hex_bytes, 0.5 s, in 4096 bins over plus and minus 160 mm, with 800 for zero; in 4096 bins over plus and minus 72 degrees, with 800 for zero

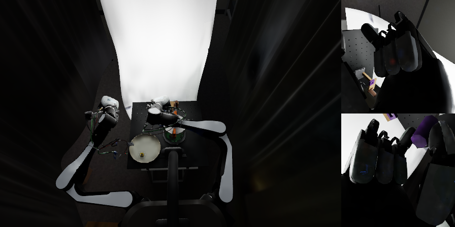R -36 935 589, -24 97 4, -20 -1 -98, 21, tips 39 95 68, 43 51 75, 23 76 1, 39 72 -12, 53 71 -25. L -353 940 587, 0 100 0, -4 0 100, 28, tips 33 -100 76, 36 -50 82, 15 -76 10, 30 -76 -4, 44 -76 -15. Camera 1157, 1 84 54, 100 -1 0

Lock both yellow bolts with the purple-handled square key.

7D33EC8407EE8137C2FFF800800800800800800800800800800800800800800800800800800800800800A54800800800800800800800800800800800800800800800
